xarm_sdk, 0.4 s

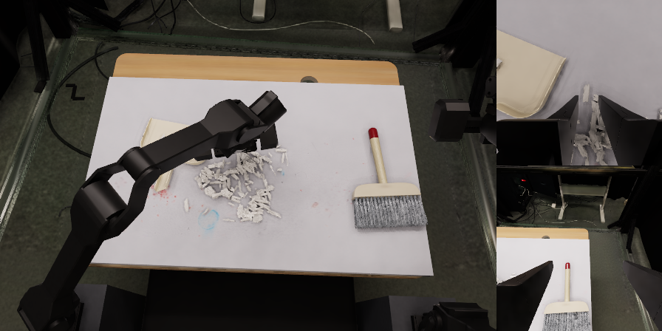R 352 -366 294, 78 2 -63, 3 -100 1, 86. L 398 48 36, 38 12 -92, 24 -97 -3, 24. Camera -1 -1 814, 40 1 -91, 4 -100 0
right.set_servo_cartesian([351.6, -366.2, 293.6, 179.3, -50.8, 2.1])
right.set_gripper_position(850)
left.set_servo_cartesian([398.1, 48.0, 36.0, -178.2, -23.3, 13.2])
left.set_gripper_position(240)

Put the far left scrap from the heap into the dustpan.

right.set_servo_cartesian([351.6, -366.2, 293.7, 179.3, -50.9, 2.0])
left.set_servo_cartesian([405.4, 49.0, 29.0, -178.4, -23.9, 13.8])
left.set_gripper_position(260)
